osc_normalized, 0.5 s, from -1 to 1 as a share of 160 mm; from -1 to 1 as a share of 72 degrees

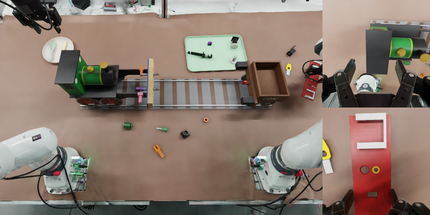R 437 -832 69, 0 0 -100, -44 -90 0, 64. L 445 457 457, -1 1 -100, 3 -100 -1, 70. Camera -92 21 1039, 35 1 -94, 0 -100 -1

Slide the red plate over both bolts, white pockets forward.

[0.334, 0.295, 0.587, 0.036, -0.005, 0.013, 0.45, 0.000, 0.000, 0.000, 0.000, 0.000, 0.000, -0.63]
